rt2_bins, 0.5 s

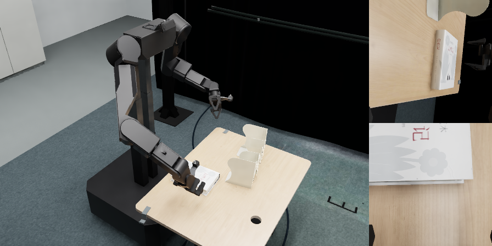R 527 -244 81, -1 53 -85, 100 4 1, 97. L 349 261 169, 54 -71 -45, 14 -45 88, 97. Base. Camera 1179 -1233 1259, -48 67 -56, 82 58 0

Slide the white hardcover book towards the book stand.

0 126 123 120 127 128 137 5 123 129 124 122 129 127 7 128 128 128
